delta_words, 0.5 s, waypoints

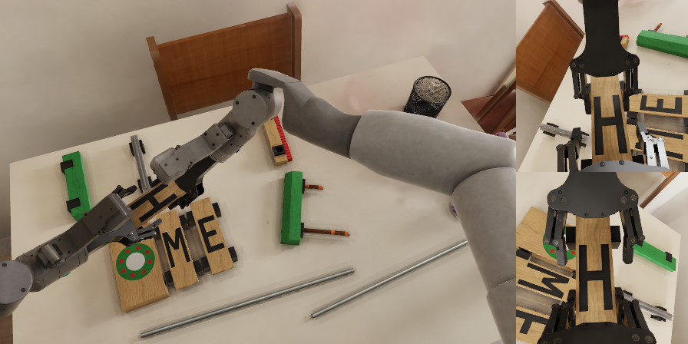R -174 662 364, -69 68 -24, -62 -38 69, 46. L -209 650 328, 52 47 72, 62 38 -69, 69. Camera 811, 0 85 53, 100 0 0

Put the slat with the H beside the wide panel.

R away 1 tipaway 0 close 46 L right 4 down 8 away 7 tipaway 0 open 1
